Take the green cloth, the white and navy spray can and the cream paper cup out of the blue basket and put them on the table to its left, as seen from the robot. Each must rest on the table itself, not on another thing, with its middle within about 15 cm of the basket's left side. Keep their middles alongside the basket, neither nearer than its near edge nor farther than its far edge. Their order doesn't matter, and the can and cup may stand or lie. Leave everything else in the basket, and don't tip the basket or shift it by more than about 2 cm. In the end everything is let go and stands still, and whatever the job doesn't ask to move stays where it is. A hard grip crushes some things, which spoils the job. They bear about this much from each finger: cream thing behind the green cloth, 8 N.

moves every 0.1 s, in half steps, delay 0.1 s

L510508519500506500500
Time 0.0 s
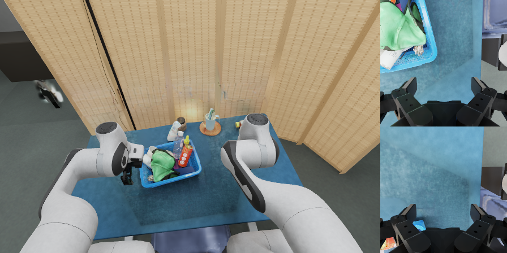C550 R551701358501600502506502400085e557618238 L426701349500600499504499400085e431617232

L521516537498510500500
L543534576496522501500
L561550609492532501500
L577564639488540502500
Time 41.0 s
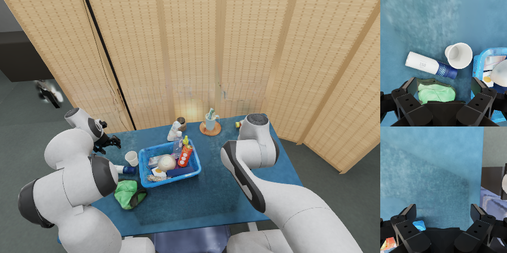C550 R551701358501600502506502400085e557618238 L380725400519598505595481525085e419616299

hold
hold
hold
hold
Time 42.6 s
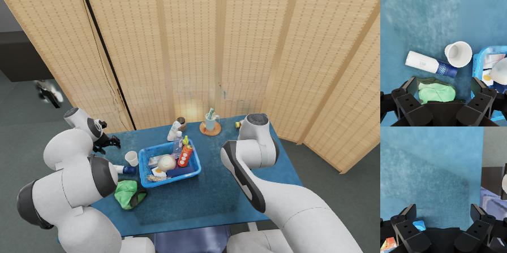C550 R551701358501600502506502400085e557618238 L380724399519598505595480524085e419616298

hold
hold
hold
hold
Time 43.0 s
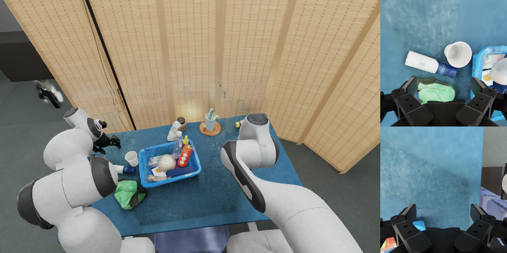C550 R551701358501600502506502400085e557618238 L381724399519598505595480524085e419616298

done
